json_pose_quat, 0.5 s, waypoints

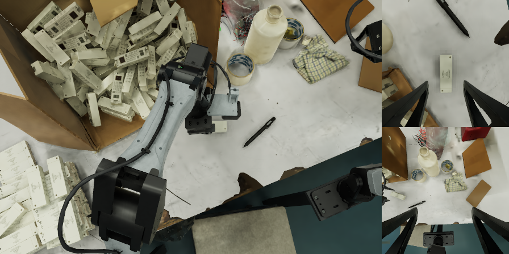R 269 -357 304, 47 -2 -88, -2 -100 1, 98. L 311 -27 65, -13 -30 -94, -93 36 2, 66. Camera 100 106 754, 29 -12 -95, -37 -93 0
{"right": {"position": [0.269, -0.357, 0.304], "rotation": [0.008, 0.970, -0.010, 0.243], "gripper": 0.098}, "left": {"position": [0.311, -0.027, 0.065], "rotation": [0.142, 0.560, -0.812, 0.087], "gripper": 0.066}}

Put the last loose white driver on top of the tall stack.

{"right": {"rotation": [0.008, 0.970, -0.011, 0.244]}, "left": {"position": [0.309, -0.025, 0.016], "rotation": [0.144, 0.554, -0.816, 0.084]}}
